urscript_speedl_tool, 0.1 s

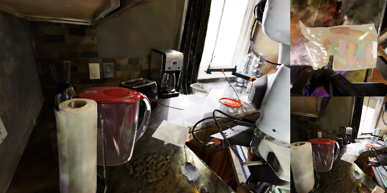R 279 370 222, 0 100 -3, 89 1 45, 74. Camera 425, 2 37 93, 100 -5 0

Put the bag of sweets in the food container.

speedl(in_tool([0.000, -0.002, 0.048, 0.00, 0.00, 0.00]), a=5)
rq_move(39)
